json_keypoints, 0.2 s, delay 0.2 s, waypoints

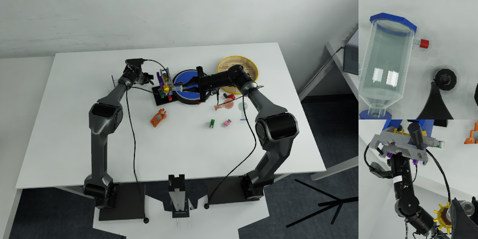R 372 -53 214, 20 82 -53, -93 -2 -38, 14. L 564 170 46, 50 0 -87, 0 -100 0, 40. Camera -144 -4 924, 46 -1 -89, -6 -100 -1
{"right": {"points": [347.9, -151.8, 277.6, 387.7, -52.8, 220.1, 356.4, -53.4, 207.4]}, "left": {"points": [503.8, 169.4, 150.0, 564.1, 139.8, 46.1, 563.8, 199.7, 46.2]}}

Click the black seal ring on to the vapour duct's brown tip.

{"right": {"points": [348.5, -152.1, 277.6, 381.4, -52.8, 217.9, 362.9, -53.3, 210.3]}, "left": {"points": [510.8, 173.5, 139.3, 571.3, 144.1, 35.4, 569.9, 204.7, 35.1]}}
